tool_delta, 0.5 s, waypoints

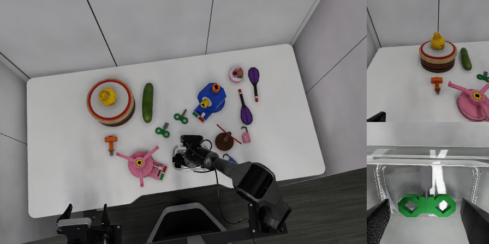R 28 1237 178, -4 100 1, 100 4 -1, 76. L -298 1004 0, -4 54 84, 100 9 -1, 100. Camera 1257, 0 96 27, 100 0 0

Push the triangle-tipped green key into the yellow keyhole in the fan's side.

R499502493499500500473
